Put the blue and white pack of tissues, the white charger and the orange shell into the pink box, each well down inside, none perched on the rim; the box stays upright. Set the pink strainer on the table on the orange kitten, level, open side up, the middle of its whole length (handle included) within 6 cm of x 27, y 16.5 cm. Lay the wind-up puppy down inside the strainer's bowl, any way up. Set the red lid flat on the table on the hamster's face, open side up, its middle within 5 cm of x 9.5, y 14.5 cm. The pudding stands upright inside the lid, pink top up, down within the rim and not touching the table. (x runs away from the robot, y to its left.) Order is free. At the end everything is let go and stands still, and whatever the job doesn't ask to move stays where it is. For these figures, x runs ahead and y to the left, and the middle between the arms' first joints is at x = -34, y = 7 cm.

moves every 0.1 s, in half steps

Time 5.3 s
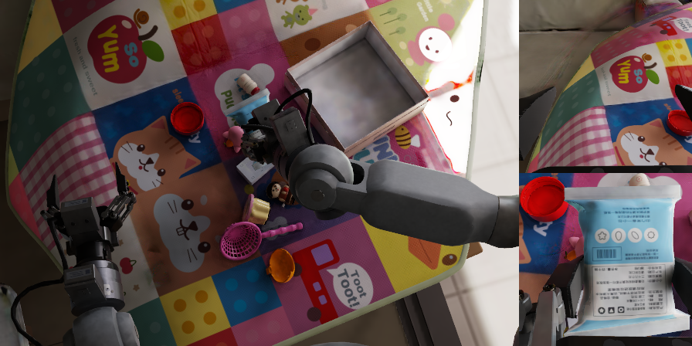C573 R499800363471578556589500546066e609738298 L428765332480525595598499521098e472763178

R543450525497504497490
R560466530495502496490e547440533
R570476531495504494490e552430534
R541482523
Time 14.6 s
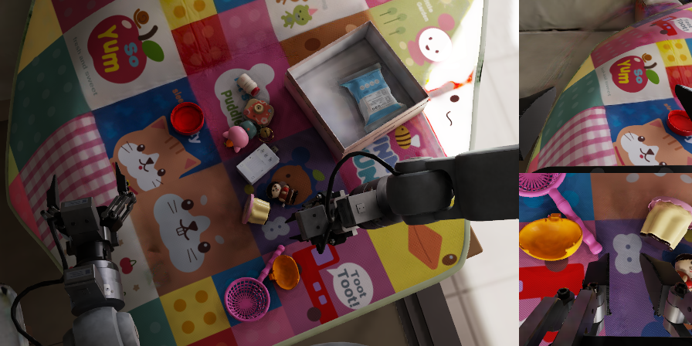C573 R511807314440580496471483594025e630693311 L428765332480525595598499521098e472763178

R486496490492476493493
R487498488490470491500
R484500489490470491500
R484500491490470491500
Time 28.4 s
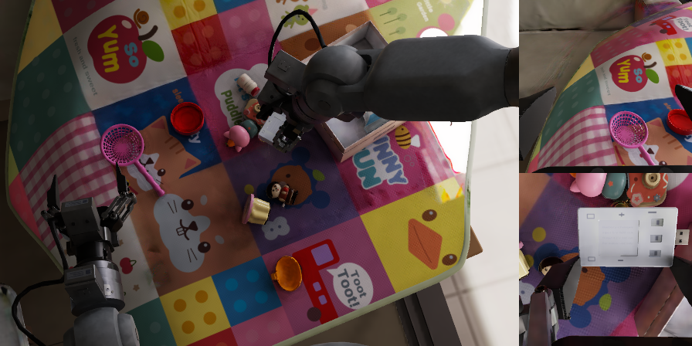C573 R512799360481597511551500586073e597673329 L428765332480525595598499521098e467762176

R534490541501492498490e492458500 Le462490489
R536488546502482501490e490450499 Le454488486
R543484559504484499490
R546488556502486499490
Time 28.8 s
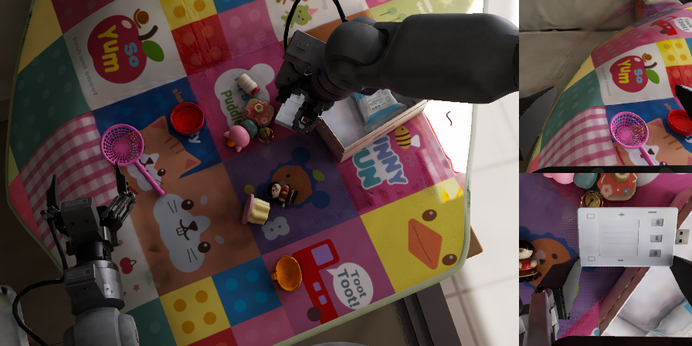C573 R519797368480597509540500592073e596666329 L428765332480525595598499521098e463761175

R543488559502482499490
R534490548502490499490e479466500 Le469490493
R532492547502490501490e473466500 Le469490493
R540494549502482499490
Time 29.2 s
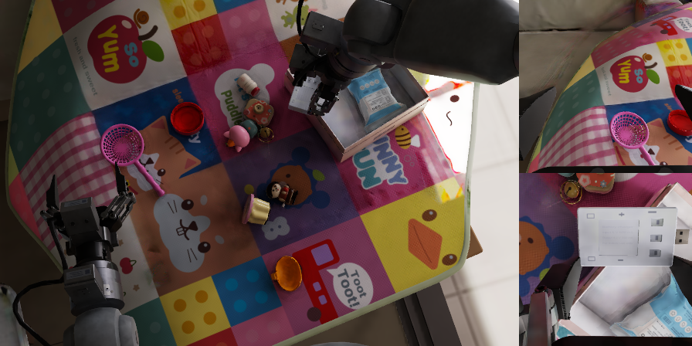C573 R526795376478597507529500596073e593661329 L428765332480525595598499521098e460760174

R551498561504484499490
R542502556502486501490
R531520543502486499490e479514506
R524538532502486499490e474526509 Le480494496
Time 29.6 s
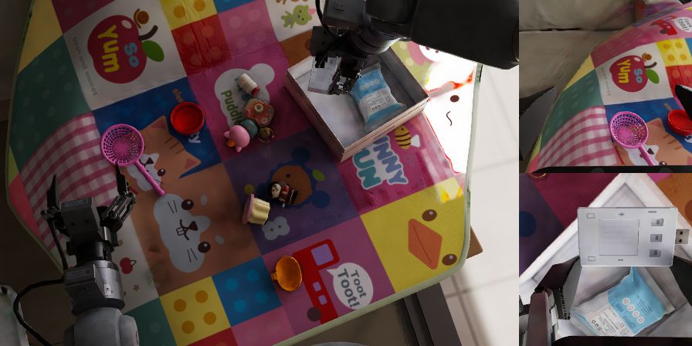C573 R533798386477597506518498598073e591663329 L428765332480525595598499521098e459761175

R513554512500488500490 L514520517490498497485e485504521
R508560509501492498490 L530540534481496494485
R502558501 L542544542479496494490
R499550502 L540546541479496494500
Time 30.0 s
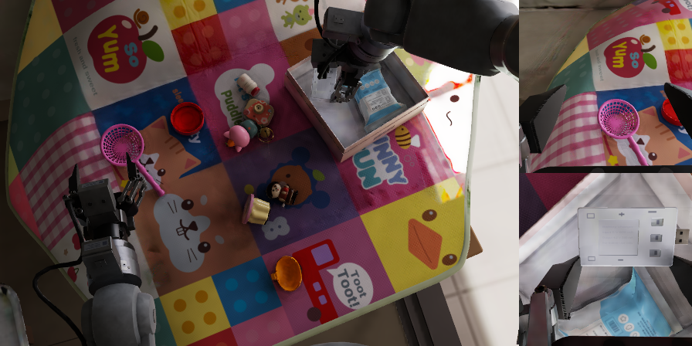C573 R534809386478598504512498599073e587671331 L434773339478537590597498524084e459763184

R501544504 L536546540479496494500e487510565
R496536505e500536500 L536546540479496494500e479506569
R493528504e502532501 L536548540476496495500
R493518504 L530540532483496495500
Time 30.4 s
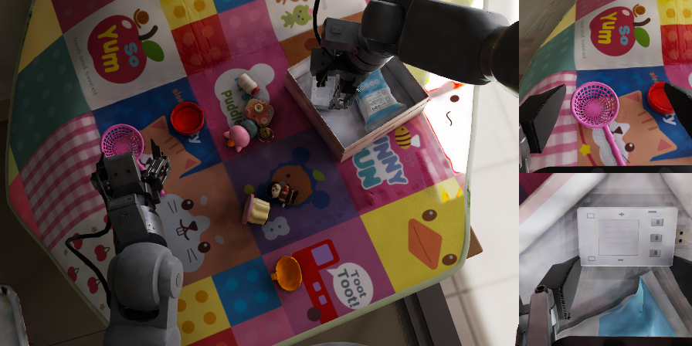C573 R535817386479598504512498599073e586677331 L442781347478551583596497528084e453764199

R498508506501502502514 L524538532482498499500
R496500505501500502510 L532552533476496495500e415468581
R495498503501500502507 L513528525485498500500
R497498503 L515530521488498498500
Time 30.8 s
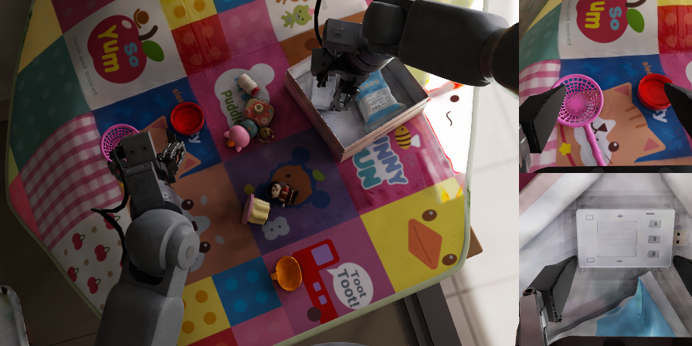C573 R535818387478597505513498599081e586678331 L447788353478561576595497530084e442760212

L520544523482496497500e479482565
R498474499 L531542530480498496500e477476577
R502450499 L518536530482496499500
R508432502 L514534523486496498500
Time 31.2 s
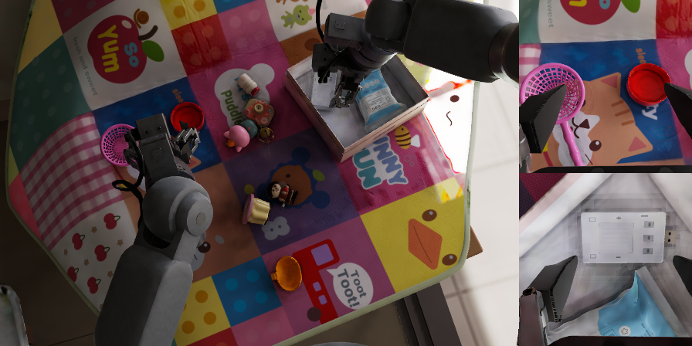C573 R535811387477597505513498599081e589673331 L453795359479570568595497532084e440756225

R514428502 L514530515488498498500e493484544
R515434498 L506528508488496498500e482480539
R520436502 L502520513490498499500
R528436504 L505520512492498500500
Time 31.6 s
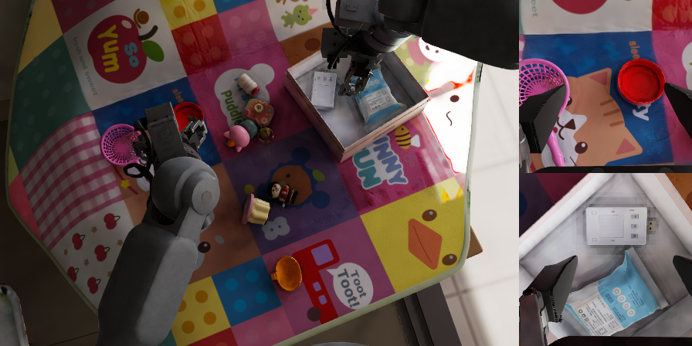C573 R538797387477597505513498599081e595664329 L456799362479575563594498534084e439753233

R531438507e540468485 L510522509492498500500
R536442511e540472485 L508522507490498499500e481474534
R536444513 L504520507490498499500e470468537
R537448517 L493514508493498502500
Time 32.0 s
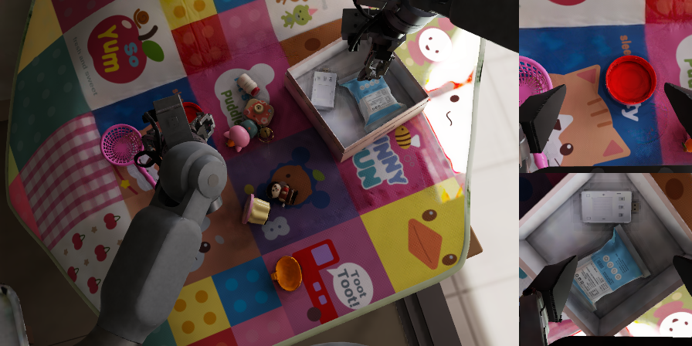C573 R546786390477597505513498599081e602658326 L459801364480579558594498534084e438750240

R526472510 L496514501
R517486505 L508522507492496498500e491476531
R516490503 L513526512489496497500e492468548
R517488507 L506522516489498501500
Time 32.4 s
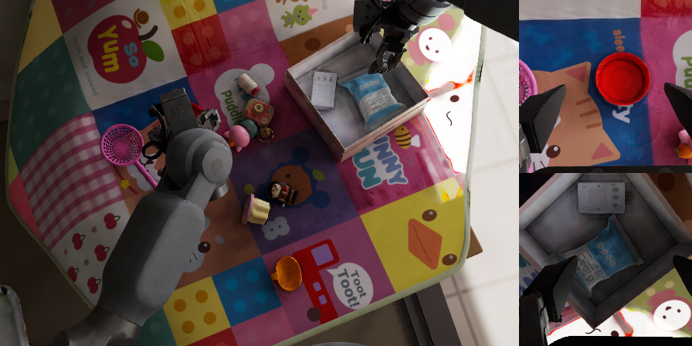C573 R549783391477597505513498599081e604656324 L462805367481582554593498536084e438746246

R515490506 L503522511489496501500
R511490505 L503522505490498499500e495474532
R509492505 L501516504494498500500e483466530
R509494505 L490512505495498503500
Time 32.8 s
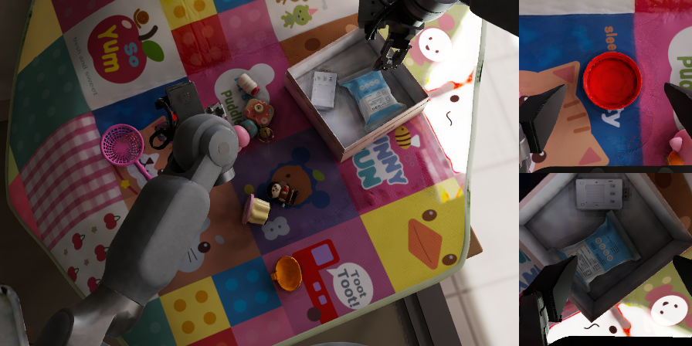C573 R551781391477597505513498599081e605655324 L464807369481585550593499537084e438742253

R510494503 L497516503494498500500
R511494503 L501516502494498498500
R509494505 L501514502494498498500e488466528
R506496502 L496510499e480468523
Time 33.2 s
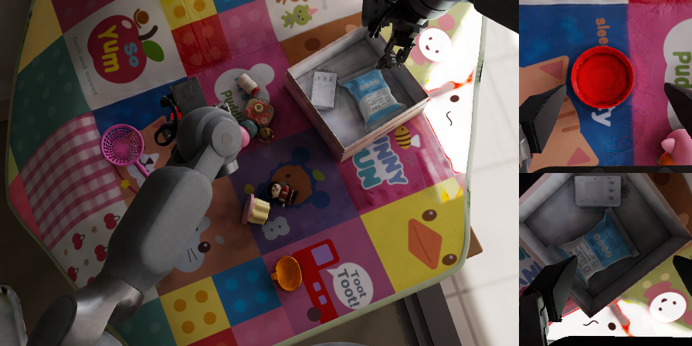C573 R552780392477597505513498599081e606655324 L466810370483587547593498537084e438738257

R503498503 L484502499
L487506494
L492508493
L492506493
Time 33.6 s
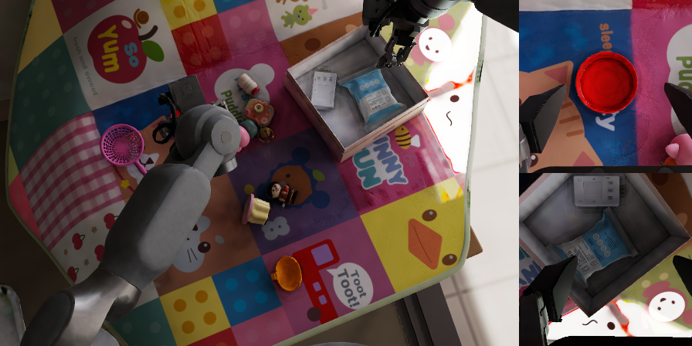C573 R552780392477597505513498599081e606655324 L465809371482586547593499537084e437737258

L493504496
L497504497
hold
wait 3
L497522503
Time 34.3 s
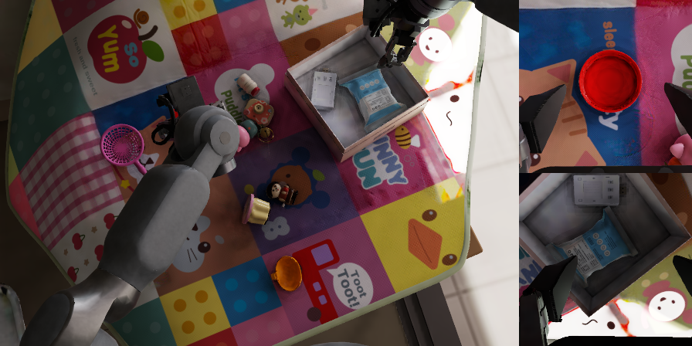C573 R552780392477597505513498599081e606655324 L464811370481586547593499538084e437737258

L496540507
L497532503
L499524504e496478520
L499522510e495472524
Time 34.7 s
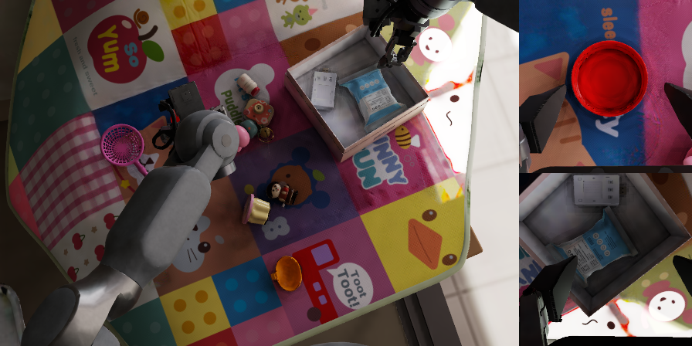C573 R552780392477597505513498599081e606655324 L464818371482587546593499538084e437736259

L491512508
L494504505499500502462
L503498503500500500462
L505496504500500500472
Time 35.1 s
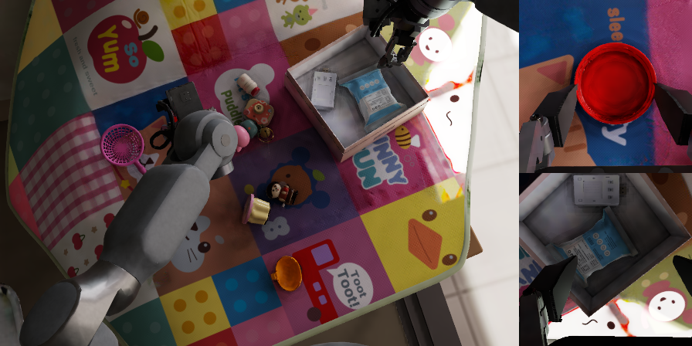C573 R552780392477597505513498599081e606655324 L463819371481587546592500538064e437734260

L505496504500500500483
L505496504500500500483
L501498502500500500483
L500478494
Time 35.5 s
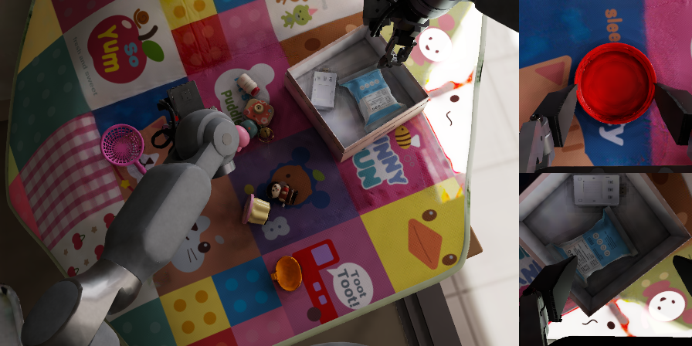C573 R552780392477597505513498599081e606655324 L463818371481587545592501538064e437734261

L501458484
L505466491e474482496
L508484500e486484504
L502496501
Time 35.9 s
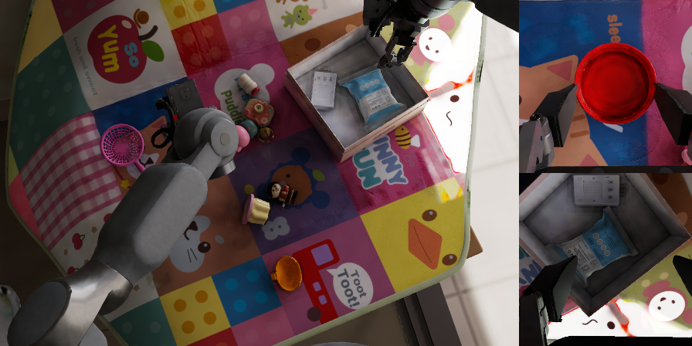C573 R552780392477597505513498599081e606655324 L463813370481587546592500538064e434732260

hold
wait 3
L502500473
L503498449
R491504481498498499500 L510500432
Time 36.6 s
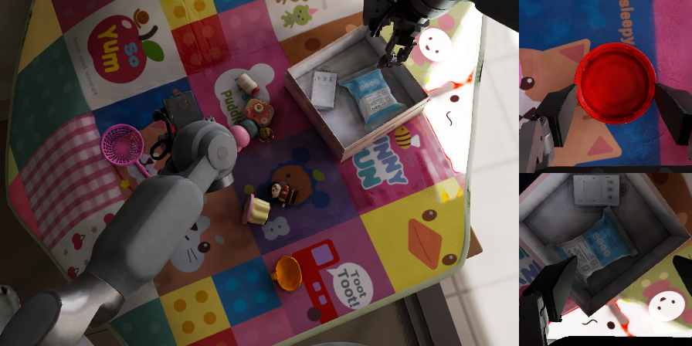C573 R552780392477597505513498599081e606654323 L462813363480587545592501539064e430733256

R484510462498494501500 L515494429499502498490
R482512455497492503500 L516494434e464498466
R479516446495492503500 L513494443e469494472
R473516436495492503500 L512494447498504499490
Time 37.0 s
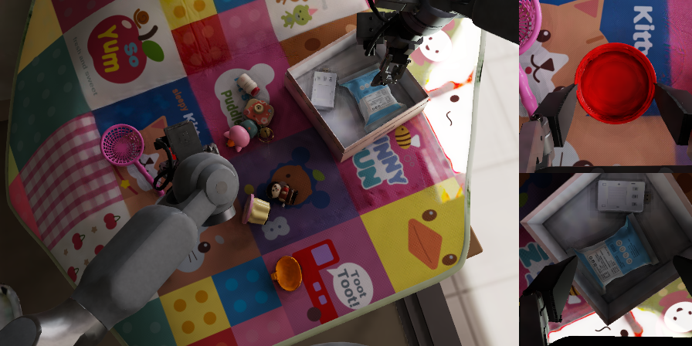C573 R548783382476597502507500600081e608654323 L464813350481587545592501539064e423733248

R471518429495490503500 L510496445
R481514451498492501500 L508498461
R479514450497492503500 L509498463
R476516441497492503500 L506496458
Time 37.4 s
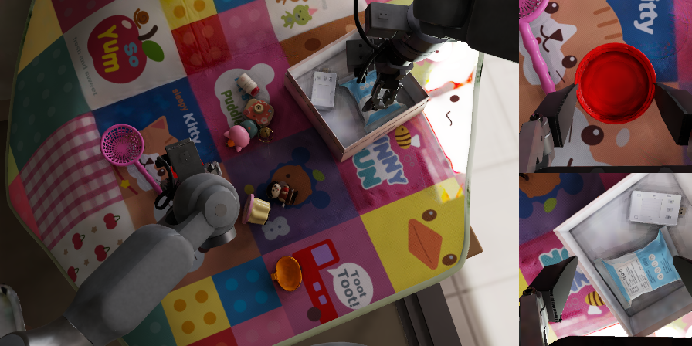C573 R544786372474596498502502600081e609654322 L465812341481588544593500538064e420734243

R471518429495490503500 L504500451
R479512450495492503500e511510497 L508500467498500499490
R481512453497492503500e513512498 L507500469
R474514440497492503500 L505500464
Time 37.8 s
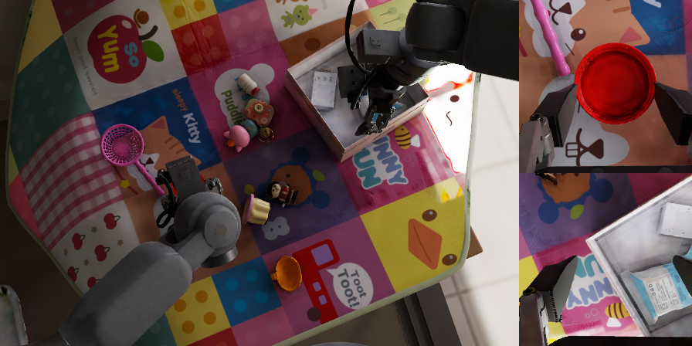C573 R540788361472596495496504600081e611655321 L465812333481588543592501538064e417734238

R466518425494490505500 L503502455
R476512449495492503500 L507500471
R478514449495492503500 L507500471
R473516442497492503500 L503502463498500499490e486492485
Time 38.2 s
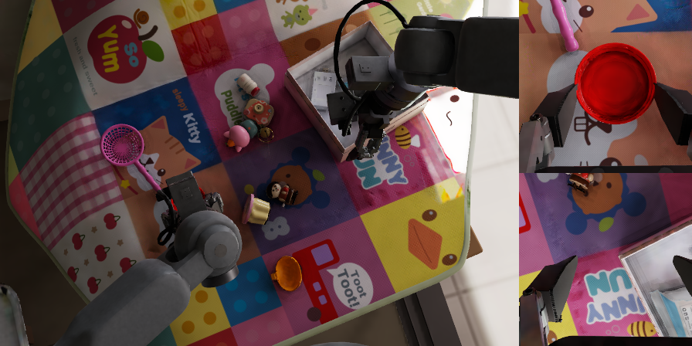C573 R535791350471595490490507599081e611656322 L466812326482588543592501538064e415734234

R471518431495490503500 L503506455e484492483
R471516431494488505500 L505508462
R468516432496488505500e501520504 L505514462
R477514445497492503500e503520503 L504518466
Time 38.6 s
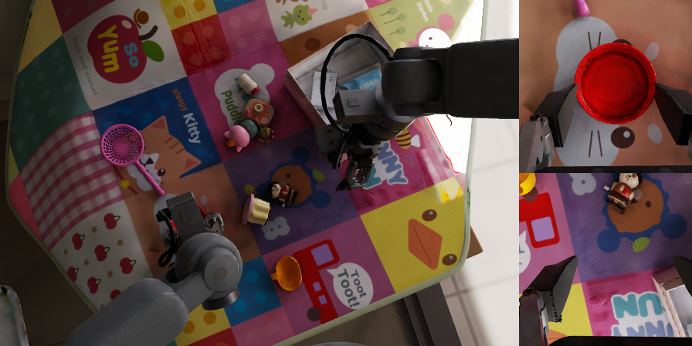C573 R530795337470594485482509598081e610658323 L466815318482589542592501538064e413734230

R475512444495494503500 L503520484
R472514439495492503500 L503524497
R470516433495490503500 L499520498498500501514
R471514435495490503500 L501510498498500501514
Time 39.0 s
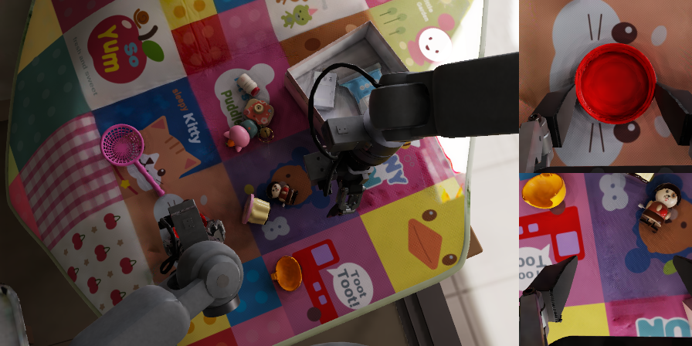C573 R525798326469593481477512597081e608661324 L467818317482589542593501538069e413735229

R473512442497492503500 L499502502500500500511
R476512447497492503500e494520507
R479510450495492503500 L501472496e490486505
R480510456497494503500 L503446489e484478506
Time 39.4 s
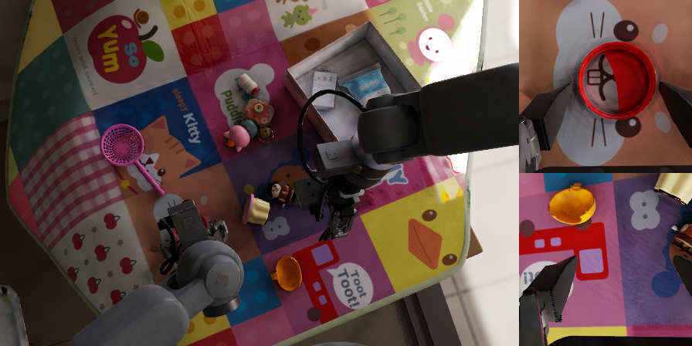C573 R521800316469592477471514595081e606664325 L466815315481589541592502538076e412733229

R483508466499496504500 L498428487
R486506469497496503500 L491430483
R487504475 L482430482
R490502484 L495456490
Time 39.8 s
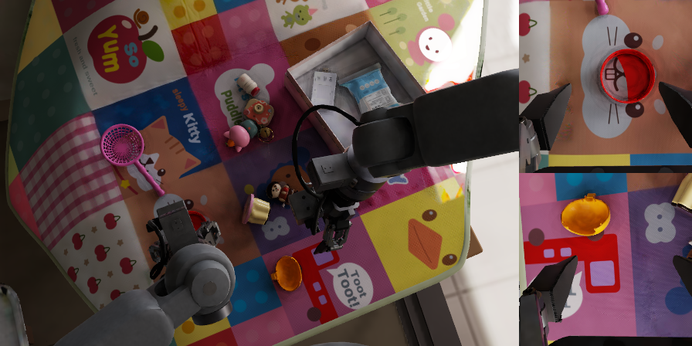C573 R519801311468592476469514594081e605666326 L464803312481589542592501538076e407728226

R492502485498496499500 L487460488
R491504483 L473452477
R491504483499498502500 L464442481e463450478
R494502486 L481458488e474456490
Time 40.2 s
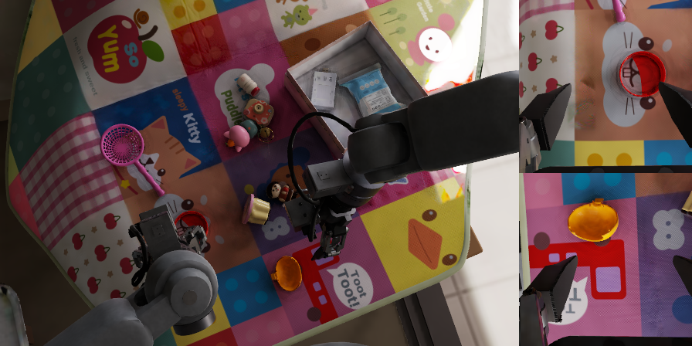C573 R518802309468591475467515593081e603667327 L458794308481589542592501539076e402721223

R488504476498496501500 L488474492
R484508468498494501500 L492482491
R483508468497494503500 L490484493
R488506471 L492484498e487474500
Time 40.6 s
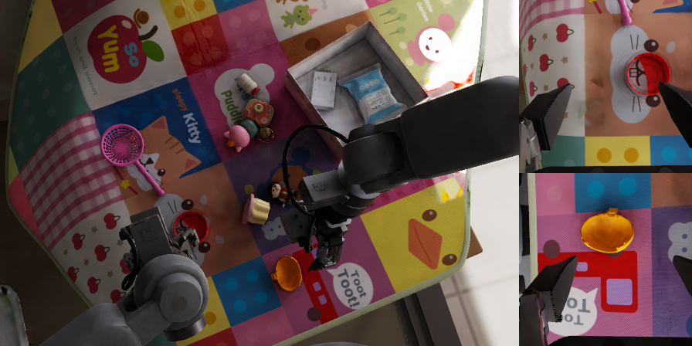C573 R516804303468591472464516592081e601668328 L456790306482589542592501538076e400717221

R490504478 L495488496e486470504
R489502480499498502500 L494490498
R491502483 L495492496
R491502483498496501500 L495492496
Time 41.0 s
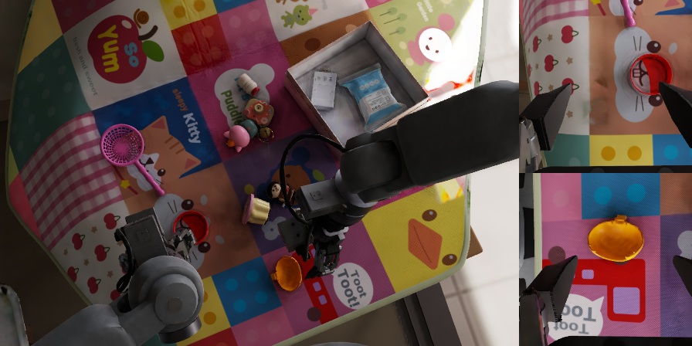C573 R515804300468590472463516592081e600669328 L454789305481589542592501538076e398713221

R491502483 L497492497
R491502487 L496492499e492476506
R494502492 L498494499e492478506
R495500494 L498496501
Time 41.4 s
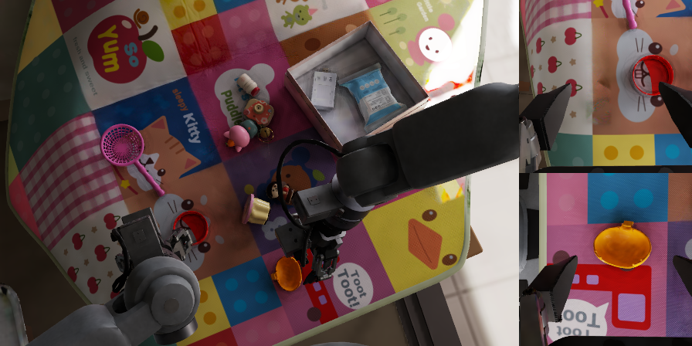C573 R514805298468590471462516591081e599670328 L454787305481589542592501538076e397710221

R497500497
R497500497
R497500497
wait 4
R495526494500502500500
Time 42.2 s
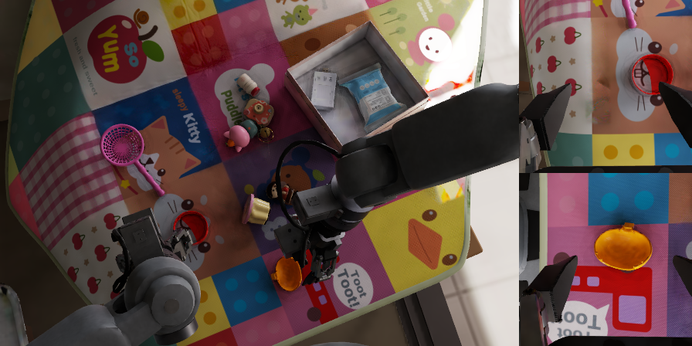C573 R513806298468590471462516591081e599671329 L454787305482589542592501538076e397710221

R491548489500506500500
R495540488
R496532493500504500500
R492530498
